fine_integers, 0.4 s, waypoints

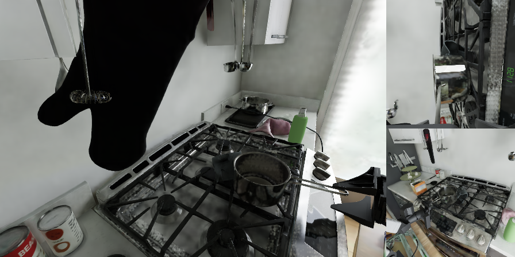R 380 60 135, 97 -15 -19, -20 0 -98, 68. Camera 504 547 508, 51 -74 -43, -83 -56 -2
37985,5967,13462,-12890,14629,-12336,6782

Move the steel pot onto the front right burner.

39756,6151,14911,-12540,14208,-12489,6717
